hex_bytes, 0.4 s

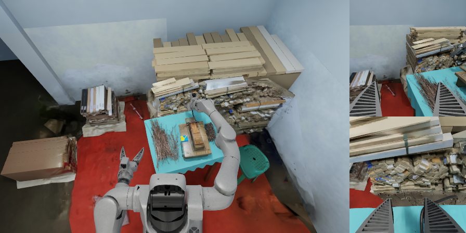R 117 1224 929, -17 79 59, 97 3 24, 65. L -273 1098 479, 3 33 94, 100 1 -4, 119. Camera 1353, 0 83 55, 100 0 0

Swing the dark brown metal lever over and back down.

77A84982B7EC7C97FF751800800800800800800022
